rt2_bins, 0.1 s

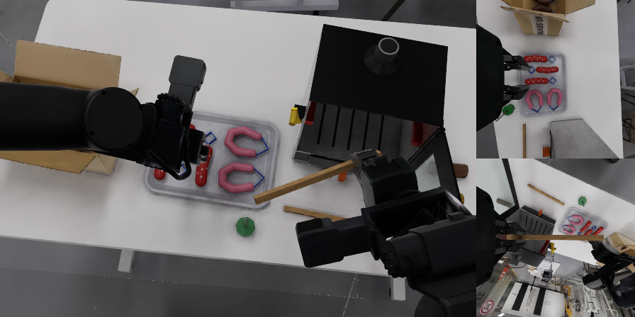R 415 -114 289, 69 21 -70, 61 36 71, 10. L 451 163 127, 26 -3 -97, -6 -100 1, 35. Camera 153 21 894, 37 6 -93, 17 -99 0

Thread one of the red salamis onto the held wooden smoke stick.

0 128 128 128 128 128 128 255 130 126 122 128 130 129 173
